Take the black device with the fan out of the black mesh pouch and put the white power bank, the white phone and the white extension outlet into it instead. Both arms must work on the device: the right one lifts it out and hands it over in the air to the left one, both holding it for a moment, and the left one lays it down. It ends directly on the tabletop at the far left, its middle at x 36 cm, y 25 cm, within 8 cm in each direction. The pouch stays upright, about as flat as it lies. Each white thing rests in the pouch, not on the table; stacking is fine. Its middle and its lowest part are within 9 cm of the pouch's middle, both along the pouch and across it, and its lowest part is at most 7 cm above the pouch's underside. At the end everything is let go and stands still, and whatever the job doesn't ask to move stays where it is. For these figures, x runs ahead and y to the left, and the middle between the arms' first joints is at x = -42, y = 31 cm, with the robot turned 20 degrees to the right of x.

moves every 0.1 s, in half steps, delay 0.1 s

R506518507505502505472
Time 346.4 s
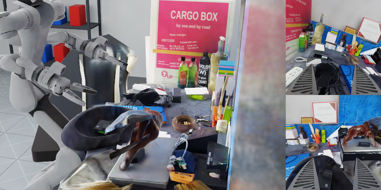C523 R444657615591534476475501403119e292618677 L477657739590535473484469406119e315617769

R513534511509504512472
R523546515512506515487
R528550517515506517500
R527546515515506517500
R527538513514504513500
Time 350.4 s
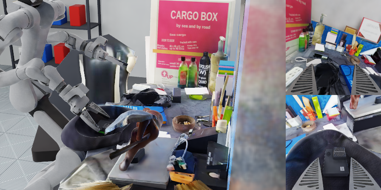C523 R455695627574565484464519409090e319646671 L477657739590535473484469406119e315617769

R496514501
R497512503
R497508503
R497504503
hold
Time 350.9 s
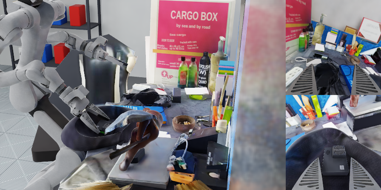C523 R455697627574565484463519409090e318646670 L477657739590535473484469406119e316618770

hold
R498500501501500502495 L501498489502510501495
R498500501501500502495 L500498479504520505495
R501498498500500500489 L504492462506530507489e549548574
R501496498499500498489 L506488453508534506489e570560589
R501498498500500500489 L506488446509538504493
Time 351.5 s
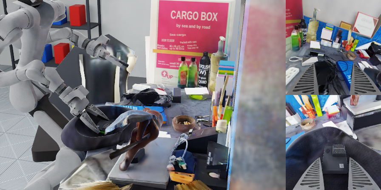C523 R455697627573566484463518409082e318646670 L477657735584540462472471408106e322624778

R498502501500500500489 L507488448509540504500
R500500500500500500495 L507488450509540504500
R500500500500500500495 L508488452511538503500
R499482498500500500495 L508488454511538503500e632520588
R500464494500500500505e516512489 L507488457511538503500e631496593
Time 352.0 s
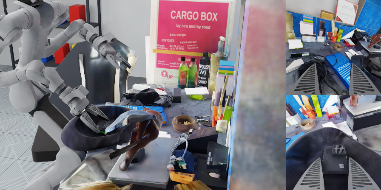C523 R454697627573566484464518409081e318647669 L477656723565548441445476420102e348638795

R506440492499496498500e532522479 L509494466515536500500
R508430492498490499500 L509494464515536500500
R514432506496476499500 L505492457513538501500
R522440521495466497500 L508490461515538500500e619424571
R522452521491462498500 L506492463514536498500e612402569
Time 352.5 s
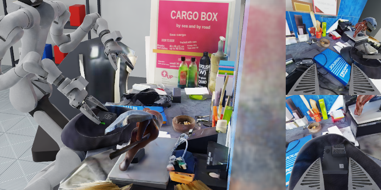C523 R455685628574566491471519406081e325651664 L477655714545555429425481437102e376634812

R519466518490460501500e518504323 L512494468516536498500
R521472517489458499500e515486336 L504492462514538498500
R523476515489460497505 L511486464513536494500
R520480526493460498489 L516488467514534492500e594374511
R520482521493462498495 L518486466514534492500e595370499
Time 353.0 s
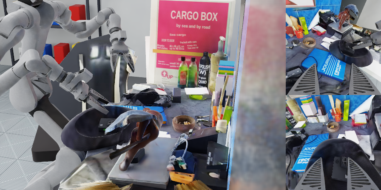C523 R459676637574565517509515402071e329652626 L476654702518564425407486466102e403611822

R500500500500500500489 L500500500500500500500
R500500500500500500489 L500500500500500500500
R496500516502492501489 L469532492503508510500
R502500501498494501489 L501498496502506499500
R505498495499500498489 L506494500
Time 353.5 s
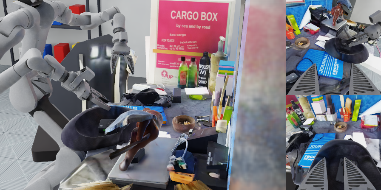C523 R460675640572565524520514403049e331648617 L475656699510566426404487475102e412599823

R503498495499502498489
R501502496500502500489
R499502496498502501489
R500502500500500500489
R501498502500500500489
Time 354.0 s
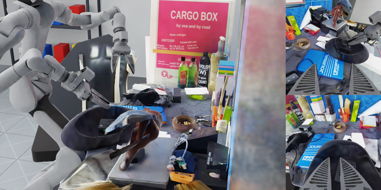C523 R461675639572565523519514403025e330648617 L476655699510566426404487475102e412598823

R502500499500500500489
R500500500500500500491
R501500502500500500493
R500500500500500500495
hold
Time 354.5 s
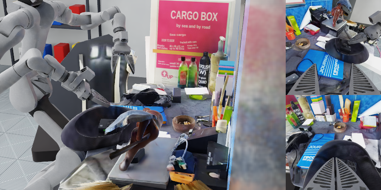C523 R461675639572565523519514403001e331649617 L476655699510566426404487475102e412598823

hold
hold
R497508488502508506540
R495516474501516512540
R495522458502526516540e534504487
R493530446501530520540e523492469
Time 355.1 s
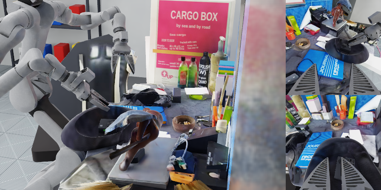C523 R459678636570569519511516402040e334650618 L476655699510566426404487475102e412598823

R494532450503526518540
R498530455502522514530
R498528478502514508514e484474463
R501526487502510506506e475470463
R493530498
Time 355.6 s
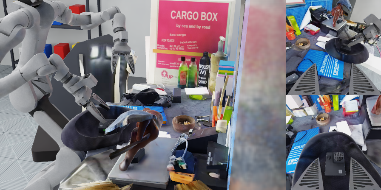C523 R459684628564576509491519402090e336647612 L476655699510566426404487475102e412598823

R494528500
R495526504e474478482
R495526505e474472474
R494528502
R495528504
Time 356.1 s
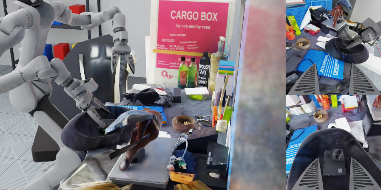C523 R459689628563577508490519402091e332643607 L476655699510566426404487475102e412598823

R497524505
R497520505e488490495
R497516503e488490493
R496516499
R494516502
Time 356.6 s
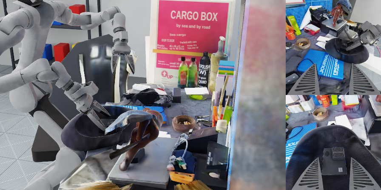C523 R459694629563577508490518402091e330642607 L476655699510566426404487475102e412598823

R497516503
R497514503
R497508503
R496504501
R496504501
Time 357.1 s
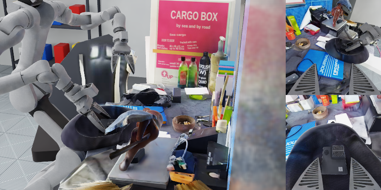C523 R458696629563577508490518402091e329642607 L476655699510566426404487475102e412598823

R498504501
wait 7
R500500500500500500493 L500498494502506499500
R500500500500500500493 L500498485504512499500
R500500500500500500486 L511488480507518494500
R500500500500500500486 L515482477506520492500e560482477
R500500500500500500486 L525474477508522490500e563502472
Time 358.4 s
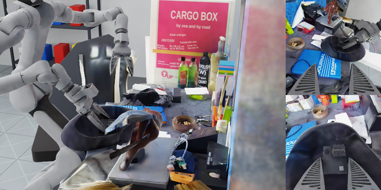C523 R458696629563577508489519402077e329642608 L474657696502569428402487484102e419593820

R500500500500500500486 L518474468506522492500
R500500500500500500493 L524468466504522491500
R500500500500500500493 L522472465504522491500
R499480496500500500493 L517476464504522491500
R498462492 L512476461504522491500
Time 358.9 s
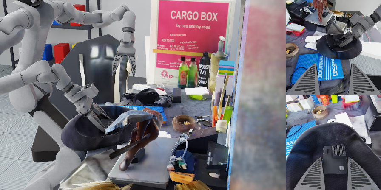C523 R458696629563578508489519402076e330642607 L476656690491574433400491504102e434594812

R504440493498494499490 L510484460504524491500
R509426495495488497490 L509486456502524491500
R516428506493474498490e539444423 L507490457502522491500
R520438519493462498490e547430415 L505496459502518493500
R522452521491460498490 L503500466501514496500
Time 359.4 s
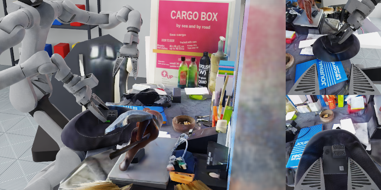C523 R458683631561578515501519402076e335635597 L477657681483578439403497522102e446593803

R521460523491460496490 L500504469499510496500e523478477
R522466529491458496490 L498508476499508498500e517476485
R522468529493458496490e552430446 L505498482
R526466526493460496490e548424447 L504502484
R525470524493462496490 L498510484
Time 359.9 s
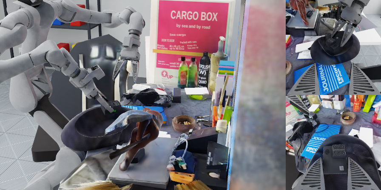C523 R462677641553578533537514408076e348623585 L477659676481578441404498529102e451590798

R530466525492462492490 L496512486
R532464525492460492490 L495514489e507490494
R531464529493460491490 L495514491e507486494
R538456525495462489490 L502502491
R535460528495466491490 L499504490
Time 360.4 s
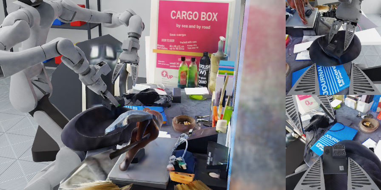C523 R464674649540579546567509426076e360615579 L477662673481579441404498529102e452590796

R532462526498468492490 L495508489
R529464523498474492490 L493508489
R527468522498476492490 L493510491
R520474521500478492490 L496510493
R520474519500480492490 L496510493e505494495
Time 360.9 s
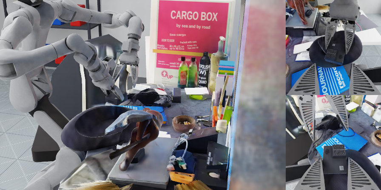C523 R468671655530580552582506444076e371615580 L476663672481578441404499529102e453591795

R517480516498482494490 L498510492e505494495
R517480516499484496490 L500500492
R517478516501486496490 L498502492
R514480515501486496490 L495504491
R512484513499486496490 L493508491
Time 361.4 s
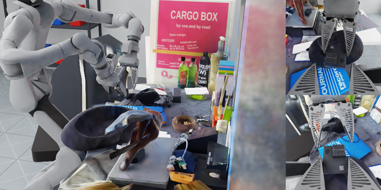C523 R470668659524579557591503458076e377615581 L476665670481579441404499529102e453590794

R511484511499488496490 L494508493
R513484511501488496490 L494510493
R511486509501488496490 L496510493
R511486509499490496490 L496510493
R509486510499492496490 L496508495
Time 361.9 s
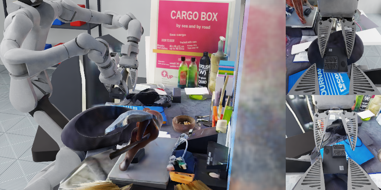C523 R472667662519579559595501468076e381615582 L475667669481578441404498529102e454591794

R508488506 L497506497
R506492500 L499504496
R504494499
R504494499
R504494501
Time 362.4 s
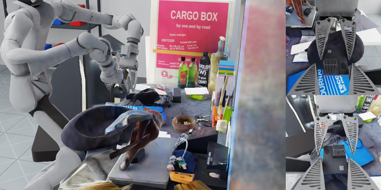C523 R472666663518579559595500470076e383614582 L475667668481578441404498529102e454592793

R502494501
hold
hold
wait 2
L501500502502502499493
L501500502502502499493
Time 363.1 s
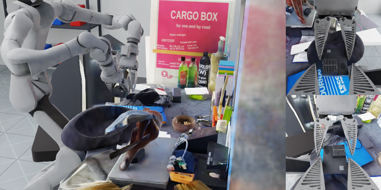C523 R473666663519579559596500470076e383614582 L475668668481578441404498529101e454592793

L500496500499500498486
L500498500499500498486
L500498500500500500486
L504498499500500500486
L504498499500500500493
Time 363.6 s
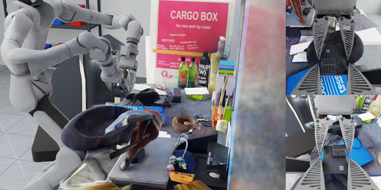C523 R473666662519579559595500470076e383614582 L474668668480579441405498530084e454592793

L504498499499500498493
L504498499499500498493
hold
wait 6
R498500501501500502515
R498500501501500502514
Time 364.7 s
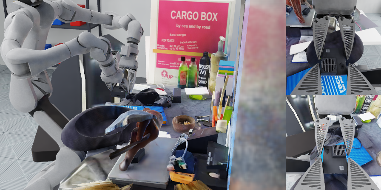C523 R473666662519579559595500470076e383614582 L474668668480579442405498530083e454592793

R498502501500500500512
R501504498
R501504498
hold
hold
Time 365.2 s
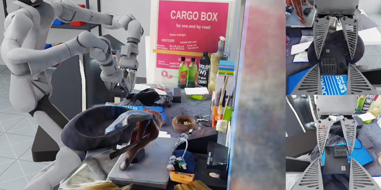C523 R473665663518579559596500470090e383614582 L475668668481579441405499530083e454592793

R497490490
R495476481
R493462473 L505500517
R495452466 L512500536
R507458459499508498500 L530504548500494500490
R520470451498518499500 L541508553500490500490
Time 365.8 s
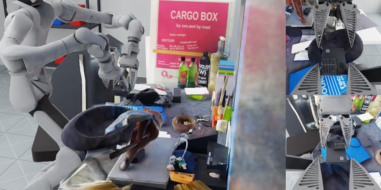C523 R471659657518579559595501469090e381611580 L477667672481579441405499530083e453591795

R531490448496526501500 L553512548501486502490
R534502451496530501500 L557512540501482502490
R538512456497532503500e498500499 L560512531501480502490
R536518459497532503500 L562512529501480502490
R539518460497530503500 L563512526501480502490
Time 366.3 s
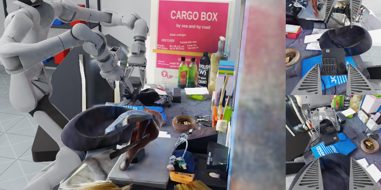C523 R479659646531580551585500448090e380609579 L491669682489579440401500517083e449589800

R539518462498530501500 L565512524501478502490
R538522465499532502500 L566514521499478502490
R536526465499532504500 L564514520499478502490
R537524467499532504500 L564514520499478502490
R537524469499530504500 L562514520501478502490
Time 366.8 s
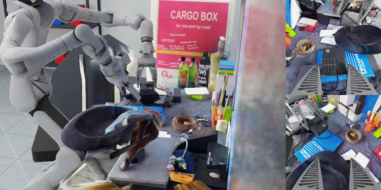C523 R490663635543582538567499426090e384613582 L508672688500579438400500499083e449590800

R535526470499530504500e527506513 L564514520501478502490
R537524469499530504500e523486502 L563514518501478502490e505520488
R547512454496532501500 L563514518498478501490e505522488
R554506456496532499500 L560522521501480502490
R544518463498530501500 L560522521501480502490
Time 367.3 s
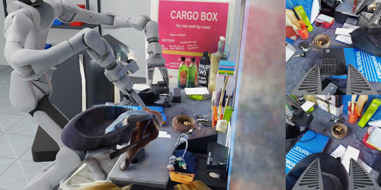C523 R498669628548584526547501412090e389615585 L524673693512579439402501483083e450592798

R544520463499530502500 L565516519500478500490
R539526469501528504500e525506516 L566518521500478500490
R538528471499526502500e522502513 L561522519499480502490
R543520467499526498500 L561524519499480502490
R538524473500524500500 L565522517500480500490
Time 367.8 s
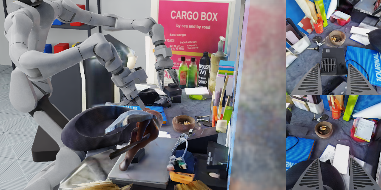C523 R508677618550586511521500402090e396618590 L541679699522579443407500464083e453595793

R528530482501518502500 L562526516500480500490
R520532490501514502500e508490498 L561530517500480500490
R516526491500512500500e501484489 L556534516500482500490
R525502477499512496500 L551536511500486500490
R519506485499508498500 L539536508500488500490e510522468
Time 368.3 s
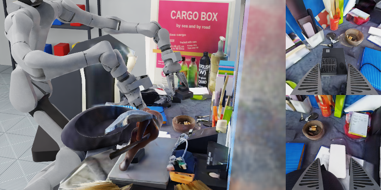C523 R512685614550587504507500400090e398618592 L556686704531579447414500449083e456598787

R512514492 L528536505500490500490e505522474
R511514493500504500500 L512540499499494502490
R510514497e500492494 L509536502
R508514498499504498500e498490492 L507530502
R513500494 L504526499500498500490
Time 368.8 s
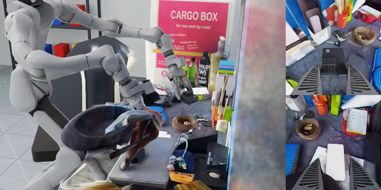C523 R514690612549587502504500400090e398619592 L562694706535579449417500444083e458601781

R510502497 L501524498
R506508498 L500526500
R504514499 L500528500
R502518501 L498528499
R501518502 L496526499
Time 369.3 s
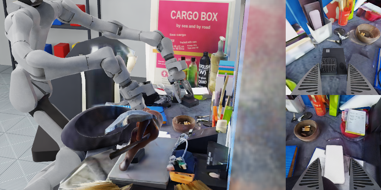C523 R515692611550586501503500400090e398618592 L563698706535579449418501443083e459603779

R501514502 L496522501
R501512502 L496520501
R501512502 L498520501
R501512502e501494496 L498518501
R501510502e501494496 L498518499
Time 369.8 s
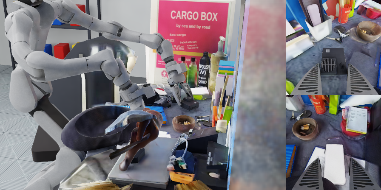C523 R514695612550587501503500400090e397619592 L563702706535579449418501443083e459604778

R510496497 L496516499
R508494498 L496512499
R508494498 L496508499
R506494498 L498506501
R506494498 L498506501
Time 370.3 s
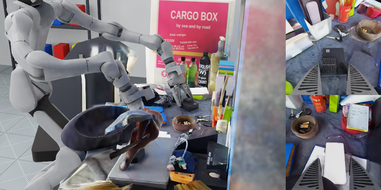C523 R514697612550587501503500400090e397619592 L563703706535579449418500443083e459604777

R506494500 L498506501
R506496498 L498504499
hold
hold
hold
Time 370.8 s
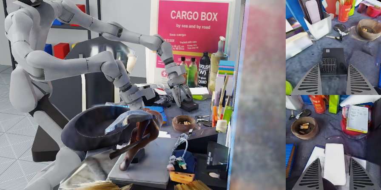C523 R515696612550586501503500400090e397619592 L563704706535579449418500443083e459605777

hold
L500500500500500500515
L500500500500500500515
L500500500500500500512
hold
hold
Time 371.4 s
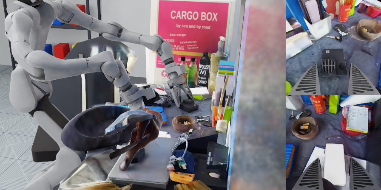C523 R515696612550586501503500400090e397619592 L563704706535579449418500443096e459605777

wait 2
R500502500 L500482500
R500504500 L500462500
R498506501 L500440506
R498508501 L499428511
R498510501 L488438530504504505500
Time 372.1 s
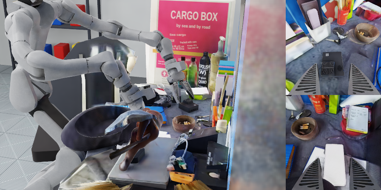C523 R516696611551586501503500400090e397619592 L562698706535579449417500444096e458603779

R496514501501502502500 L475452546505508509500
R496514501 L473462561506510507500
R494514502 L471472568508510506500
R494514502 L468482571508512508500
R494514502 L469482569508512508500
